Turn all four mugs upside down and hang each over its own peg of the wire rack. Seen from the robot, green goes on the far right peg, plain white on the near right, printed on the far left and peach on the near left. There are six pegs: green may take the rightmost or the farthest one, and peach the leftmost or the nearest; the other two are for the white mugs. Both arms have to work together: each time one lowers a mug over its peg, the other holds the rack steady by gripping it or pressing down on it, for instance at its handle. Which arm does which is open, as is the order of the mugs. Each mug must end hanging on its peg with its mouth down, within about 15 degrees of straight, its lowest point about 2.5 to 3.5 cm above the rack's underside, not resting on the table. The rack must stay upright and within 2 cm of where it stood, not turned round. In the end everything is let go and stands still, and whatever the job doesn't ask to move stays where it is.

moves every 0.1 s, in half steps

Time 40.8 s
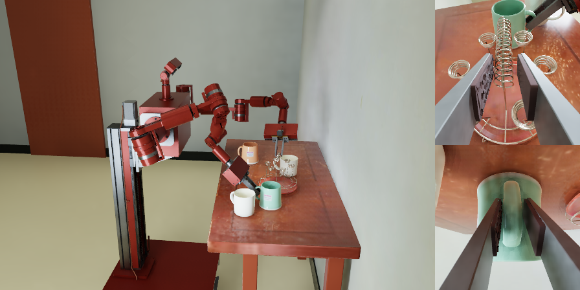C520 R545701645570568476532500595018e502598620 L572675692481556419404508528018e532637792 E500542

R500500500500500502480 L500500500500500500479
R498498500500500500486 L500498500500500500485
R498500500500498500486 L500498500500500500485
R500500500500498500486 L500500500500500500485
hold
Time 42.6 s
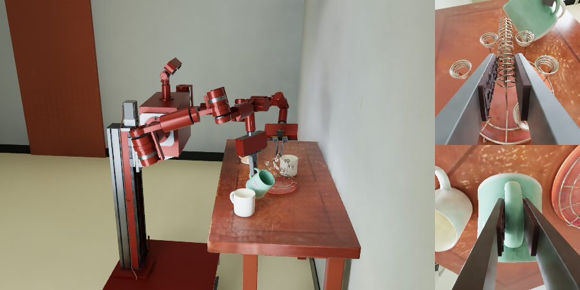C520 R540682657505600495573500569015e503601602 L572675692481556419404508528015e532637792 E500542

R481484523550540542490
R476488521551538538490
R474494515553538534490
R469502514554536531490
R463508511556534527490
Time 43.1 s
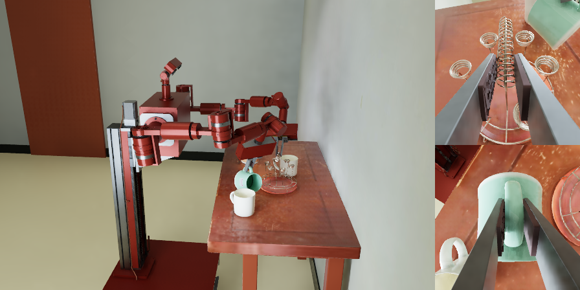C520 R532681662480587545592500540015e502617580 L572675692481556419404508528015e532637792 E500542

R459512509557534523490
R465520506544526515490
R472524505529518508490
R486514502513510506490
hold
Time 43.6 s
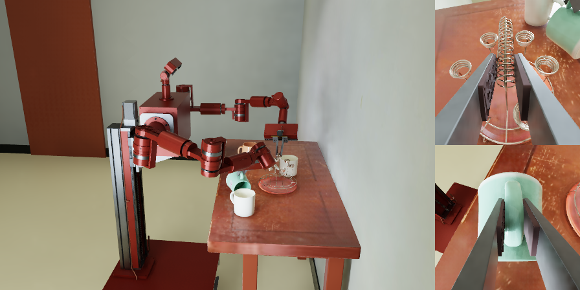C520 R525686664482568571597500524015e492633561 L572675692481556419404508528015e532637792 E500542

hold
hold
R498506500502498498490
R498512498504498498490
R498512498504500498490
R498510498504500498490
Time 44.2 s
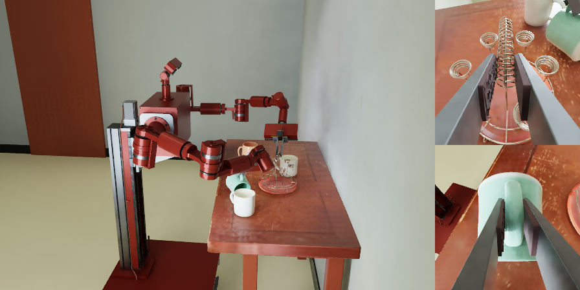C520 R524688664483567572597498524015e491635560 L572675692481556419404508528015e532637792 E500542

R500506498502500500517
R500502498500500500517
R500500500500500500510
hold
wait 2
R500500498488500498500
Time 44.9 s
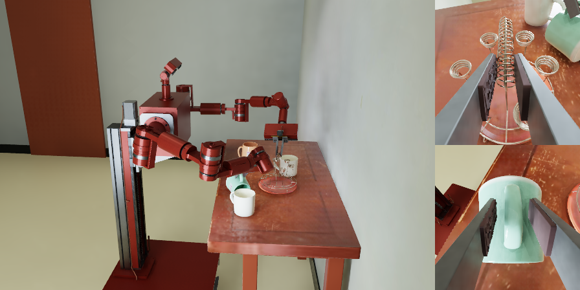C520 R525688664484568572597498524031e492633561 L572675692481556419404508528015e532637792 E500542

R500502498477500495500
R502502500460500489500
R502504498448500486500
R502500500444498485500
R502502498442498487500
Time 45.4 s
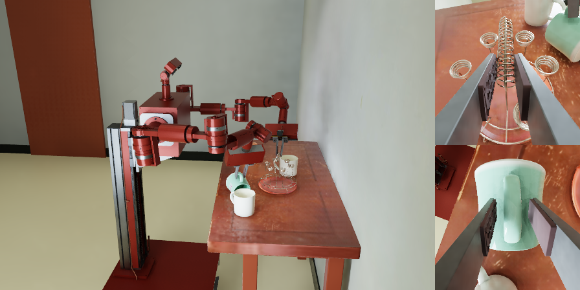C520 R525689663491592538597499524031e499615576 L572675692481556419404508528015e532637792 E500542

R502500498444500487500
R502500498444500485500
R502500498444498487500
R502500500442498487500
R500502500456500489500e495474618
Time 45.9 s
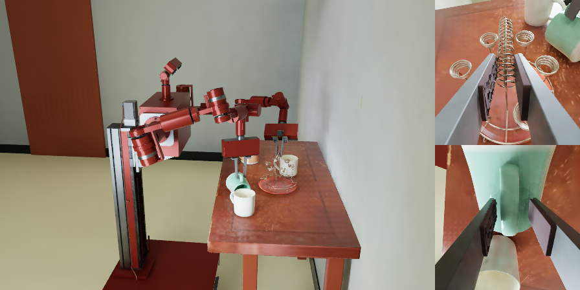C520 R525689662503599488597500524031e503600608 L572675692481556419404508528015e532637792 E500542

R500500500469500492500
R500500500483500496469
R498500502496498499469
R500500500500500500485
R500500500500500500486
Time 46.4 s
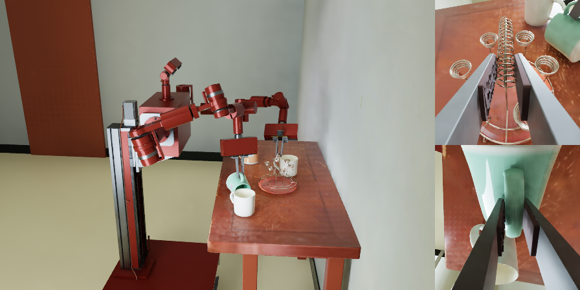C520 R525689662506597478597500525015e501597618 L572675692481556419404508528015e532637792 E500542

R500500500500500500486
R502498500500500500486
R500498500
hold
R500488500
R500476498
R504434499502502500490
R508396499504502501490
R526386495523510505490
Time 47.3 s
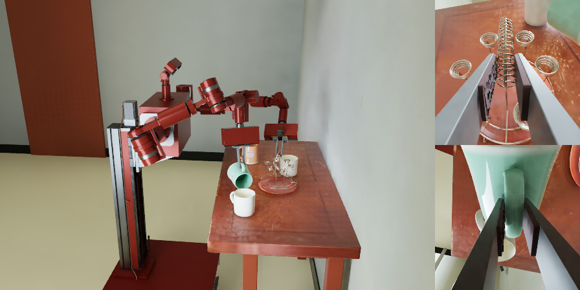C520 R527674662504598481597500523015e499592614 L572675692481556419404508528015e532637792 E500542

R539392491541518507490
R555410485553524507490
R563428488559526507490
R571444489563528504490
R576454494565528502490
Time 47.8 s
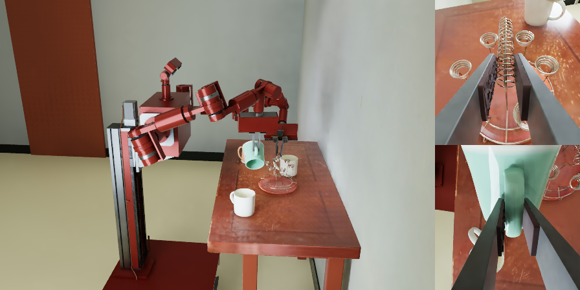C520 R543654659500595532600499500015e497595589 L572675692481556419404508528015e532637792 E500542

R580466498564528498490
R583474502564528494490
R586484507563528492490
R590492513563528490490
R595508518561528486490
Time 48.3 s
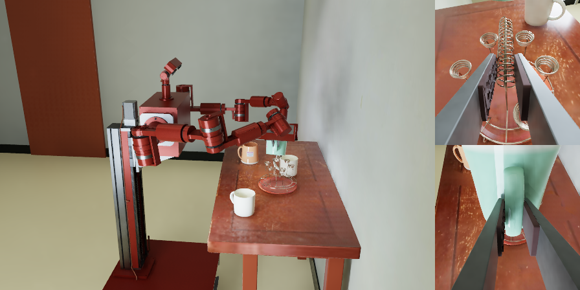C520 R566650662521560577597499474015e496617569 L572675692481556419404508528015e532637792 E500542

R600522522558528483490
R585552520547522486490
R569578518535516490490
R538564511518508496490
R508544503
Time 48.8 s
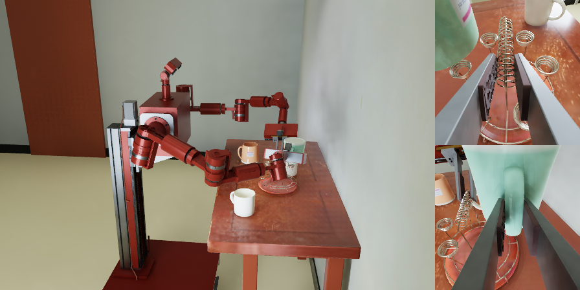C520 R583665666537532587592500461015e495644567 L573675692481556419404508528015e532637792 E500542

R502514502
hold
hold
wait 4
R501500504
R501502506
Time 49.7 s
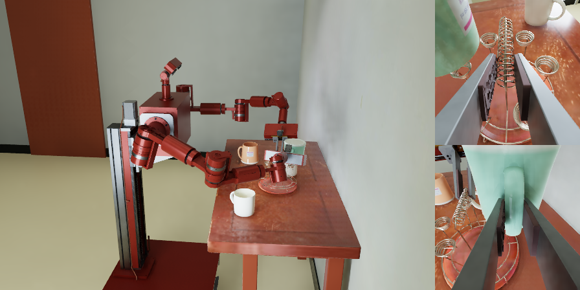C520 R583666667537532587592500461015e496646568 L573675692481556419404508528015e532637792 E500542

R501518508501500496490
R503534510
R504550503
R506554497502500504490
R506556497505500507490
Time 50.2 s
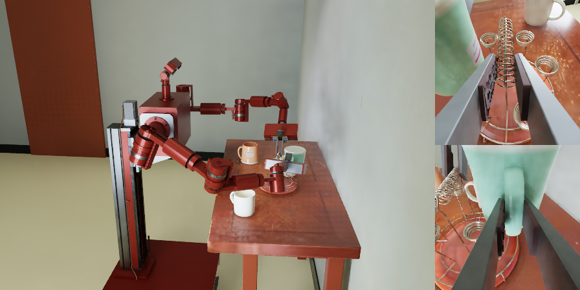C520 R585677667538530588592501460015e495653571 L573675692481556419404508528015e532637792 E500542

R506558497505500507490
R506556497503500506490
R506556499503500506490
R504544499503500506490
R502534500
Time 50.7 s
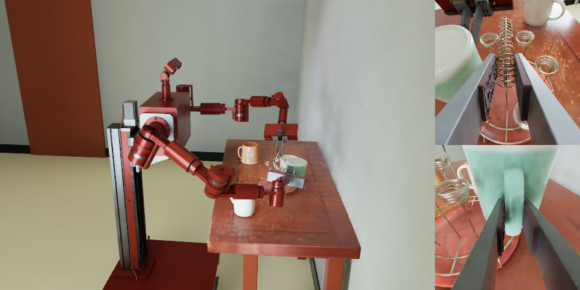C520 R586690667536530588592506460015e495660576 L573675692481556419404508528015e532637792 E500542

R502522500
R500512500502500502490
hold
hold
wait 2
R500500502500500500521
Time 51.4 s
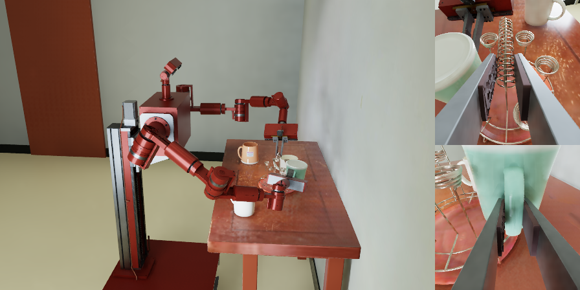C520 R586693667536529588591507460018e495662577 L573675692481556419404508528015e532637792 E500542

R500498500500500500521
R500500500500500500513
hold
hold
hold
R494496487
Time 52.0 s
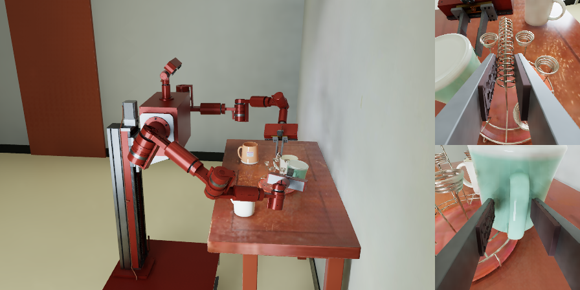C520 R586692667536529589592507461035e495660576 L573675692481556419404508528015e532637792 E500542

R489492475
R466482442492498499500
R441472417486498498500
R421480429456494489500
R404488459431488482500
